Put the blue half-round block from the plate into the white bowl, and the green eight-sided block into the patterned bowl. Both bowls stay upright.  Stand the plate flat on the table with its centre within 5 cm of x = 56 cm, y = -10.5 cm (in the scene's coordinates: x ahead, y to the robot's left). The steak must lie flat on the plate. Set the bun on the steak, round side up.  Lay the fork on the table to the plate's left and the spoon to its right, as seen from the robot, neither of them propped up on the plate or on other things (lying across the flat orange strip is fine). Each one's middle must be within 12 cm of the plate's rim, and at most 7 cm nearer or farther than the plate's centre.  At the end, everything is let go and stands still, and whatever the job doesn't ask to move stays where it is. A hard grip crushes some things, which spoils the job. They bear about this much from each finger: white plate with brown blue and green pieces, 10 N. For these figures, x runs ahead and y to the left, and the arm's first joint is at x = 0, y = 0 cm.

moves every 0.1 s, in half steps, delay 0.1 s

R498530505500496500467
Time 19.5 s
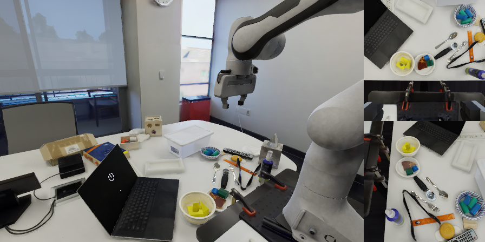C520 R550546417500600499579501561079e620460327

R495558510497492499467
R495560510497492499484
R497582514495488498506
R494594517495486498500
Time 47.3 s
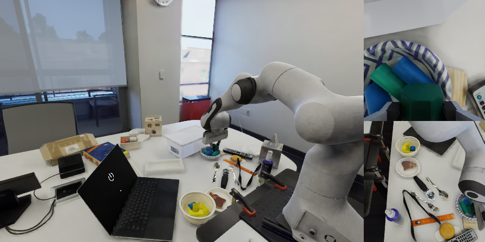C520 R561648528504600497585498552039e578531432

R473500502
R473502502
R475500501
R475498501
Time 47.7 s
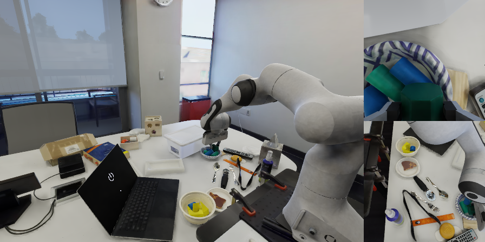C520 R561649528504600497585498552039e578533432

R476498499495498504500
R476498499495498504500
R476496499
R476496499
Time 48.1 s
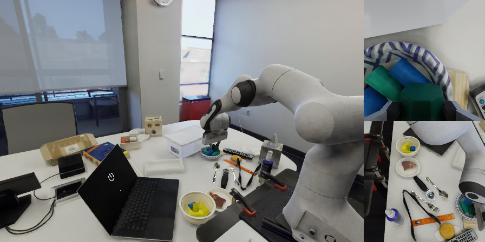C520 R561649529504600497585498552039e578534432

R475496497
R475496497
R475496497
R475496497
R475496497
R477496496
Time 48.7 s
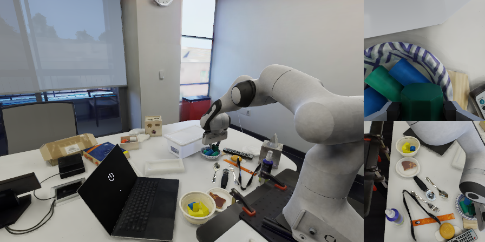C520 R561649529504600497585498552039e578534432

R480496497
R485496500
R489494500
R489494500
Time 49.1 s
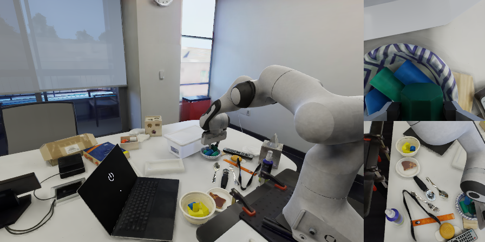C520 R559650528504600496585499552039e578535432

R491494499
R491494499
R491494499
R491494499
R491494499
R491494499
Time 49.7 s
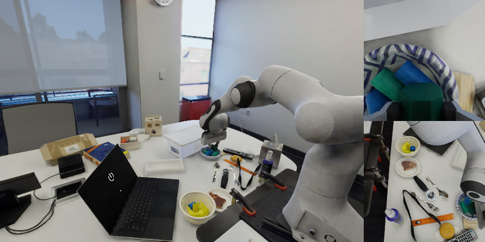C520 R559650528503600495585500552039e578535432

R494494500
R498494501
R503494501
R505496502
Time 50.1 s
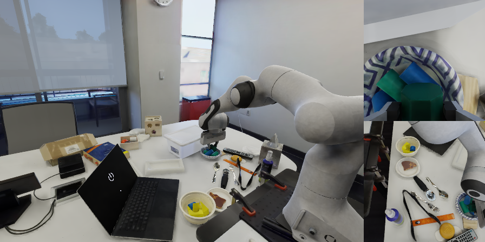C520 R557649528502600495585501553039e577535432

R505496502
R505496502
R505496502
R505496502
R505496502
R504496500
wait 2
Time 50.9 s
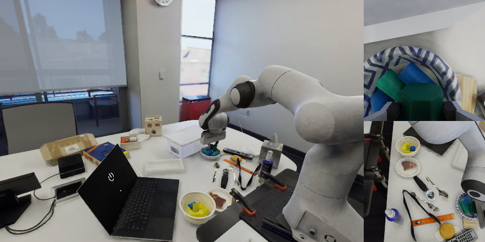C520 R558649528502600495585500553039e577535432

hold
hold
R499498498500500500514
R501498497500500500513
R502498499500502500508
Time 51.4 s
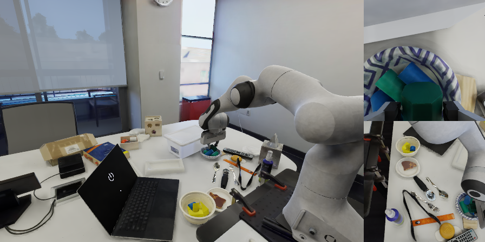C520 R558649528502600495585500553048e577535432

hold
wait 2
R500482496
R500466494
R500434472500510500500
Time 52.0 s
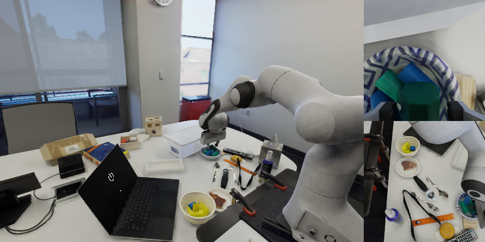C520 R558649529502600495585500553052e577534432

R501404448500518500500
R499410416500530500500
R499424393502540499500
R500450395502536499500
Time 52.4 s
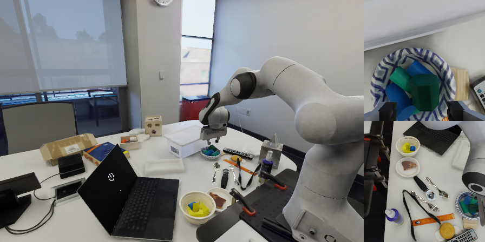C520 R557638525501600496590501543052e575522430

R500472386501538497495
R501484382502542499495
R502490402502536499494
R501490399502538499494
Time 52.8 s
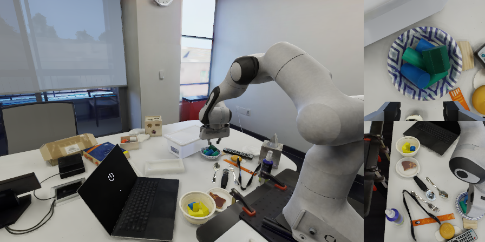C520 R556636513500600496596501528044e573510426

R498486396504540499495
R498484413504534499494
R494482403504536499494
R494482397504540499495
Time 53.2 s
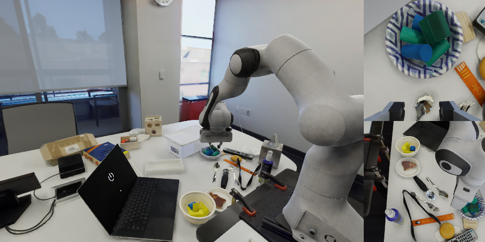C520 R556637500500600496600500509025e569503422

R495482412504534500496
R495484405506536498495
R495486399506540498500
R496488413504534499506
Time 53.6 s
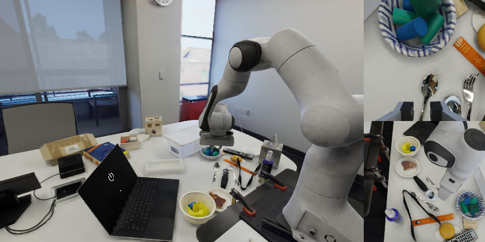C520 R555637490500600497600500492019e567498419

R496508418504530499500
R496522429504526500500
R497532437504524500500
R495528450504516500500
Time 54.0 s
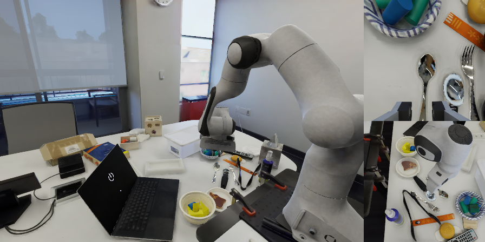C520 R555639479500600498597500476021e564496416

R494532468504510499500
R493536481502506499500
R491540488
R488540492
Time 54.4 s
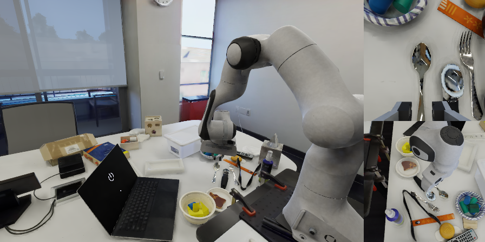C520 R555642476501600498596499473021e564497416

R486538497
R485536500
R486534501505502502500
R487534501505502502500
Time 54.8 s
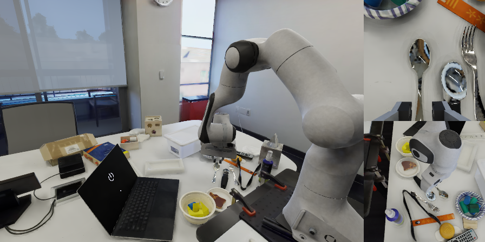C520 R556646475501600498596498473021e563500417

R487532501
R489526500
R487520501
R487516501503504503500
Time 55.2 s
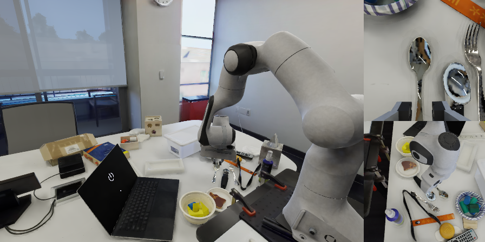C520 R556648475502600498596498473021e562502418

R487514501504504505500
R487512499502504506500
R488512498
R488512498
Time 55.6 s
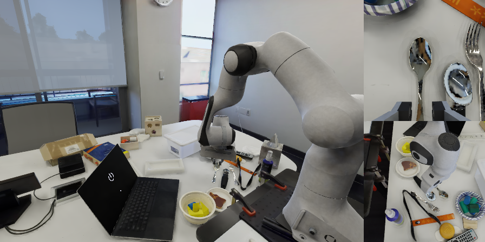C520 R555649475501600499596498473021e563502419

R489512500
R489512500
R488512498
R488512498
R488512498
R488512498
R486526497
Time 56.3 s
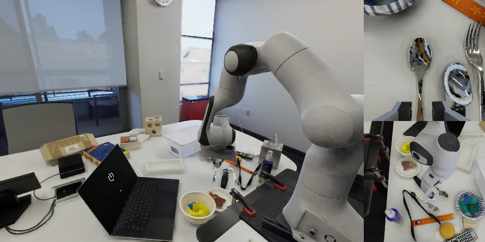C520 R555649475501600499596499472021e563502419

R484538498
R487550499
R490554502
R493552503
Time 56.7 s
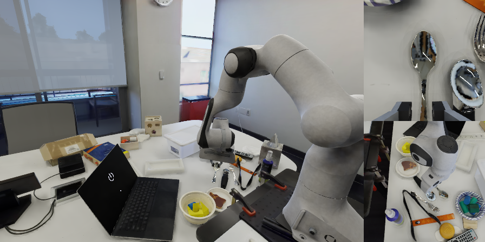C520 R554654475500600499596500472021e563506421

R493538505
R495530504
R496522506
R498520505
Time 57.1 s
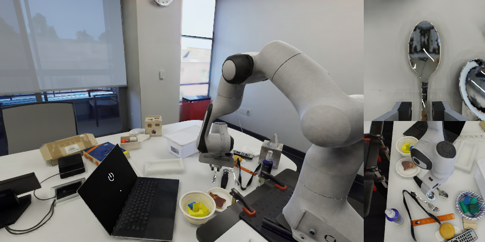C520 R554659475500600499596500472021e563511422

R497520503
R501520504
R506520504
R503516503
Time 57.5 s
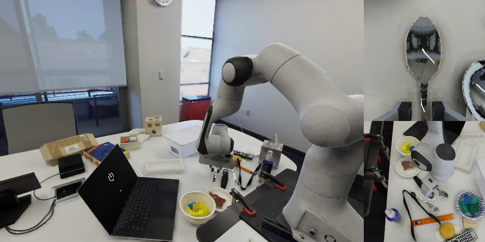C520 R554661475500600499596500471021e563513423

R501510504
R497506503
R495502504
R494502502
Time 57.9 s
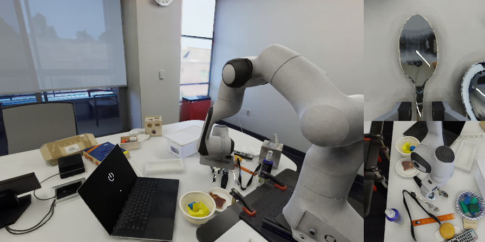C520 R555662475500600499596500471021e564514424

R496502501
R496502501
R496502501
R496502501
R496502501
R496502501
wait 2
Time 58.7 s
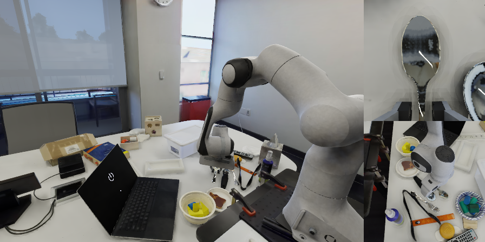C520 R554662475500600499596500471021e564514424

hold
hold
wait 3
R500500500499498498495
R500500500499498498495
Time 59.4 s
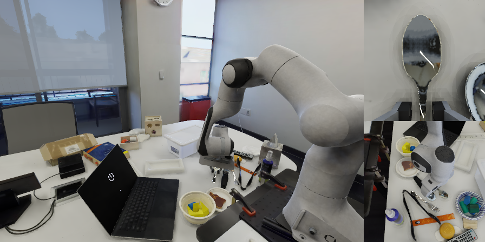C520 R554662475499600500596500471021e564514424

R500500500499498498495
R502500499499498498495
R502500499499498498494
R502500499499498498495
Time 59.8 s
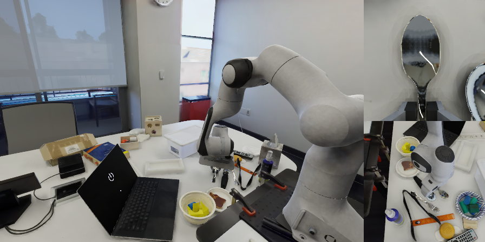C520 R554662475499600500596501471009e564514424

R501500497499498498495
R501500497499498498495
R503480497499500498506
R502462495
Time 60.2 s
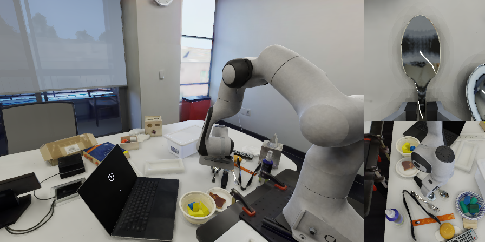C520 R554662475499600500596500471009e564514424

R501430497499490498500
R500400500499482498500
R498398505499468498500
R495406504497458497500
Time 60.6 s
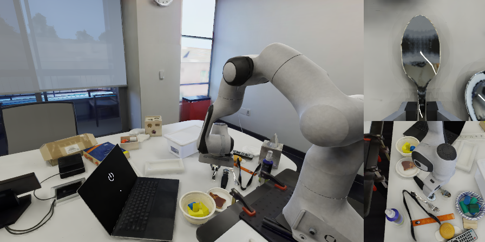C520 R553658478499600501597501477009e564511423

R493430505495452498500
R494452507495448498500
R493468509495448498500
R493478516495448498500
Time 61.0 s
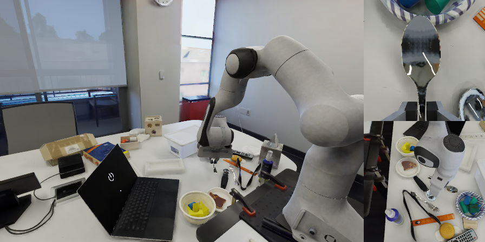C520 R551650481499600502600501502009e566505422

R492482523495448498500
R488484529496448500500
R486492531496448500500
R485500532496448500500
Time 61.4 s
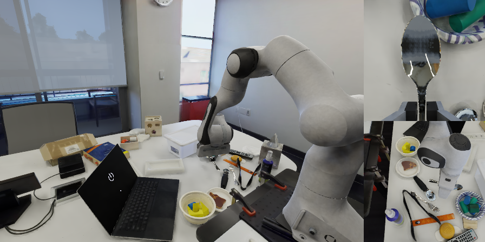C520 R550648485500600502596499529009e567505422

R485514532496448500500
R483526533496448500500
R486542525496462500500
R491550516496476500500
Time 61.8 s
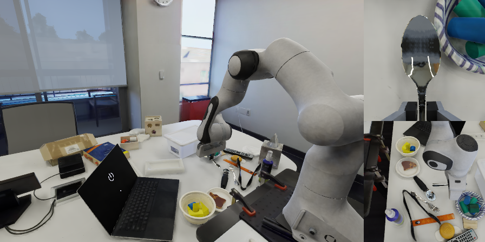C520 R548649490500600501584499554009e569508424

R495550509496488500500
R495544504496492500500
R495534504
R495522504
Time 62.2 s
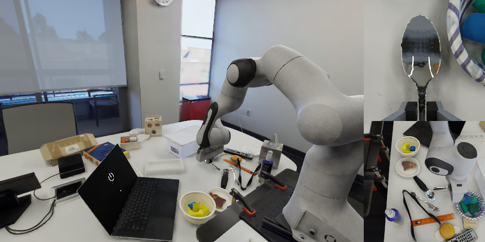C520 R547657491501600501580499560009e569515426

R495516504
R497514503
R497514503
R497516503
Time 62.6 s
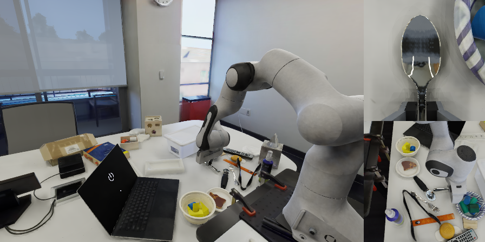C520 R547660491501600500580499561009e569518427

R496514501
R496508501
R496502501
hold
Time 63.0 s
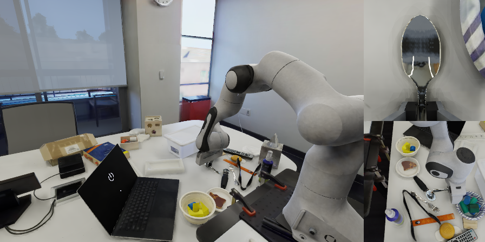C520 R547662491501600500580499561009e569520428

R499496503
hold
hold
hold
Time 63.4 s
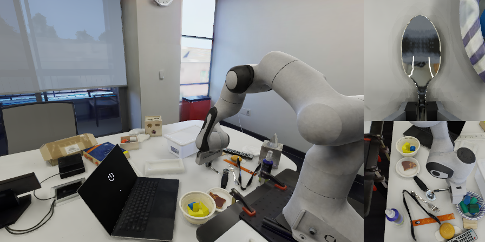C520 R547662492500600500579500561009e569520428

hold
hold
hold
hold
hold
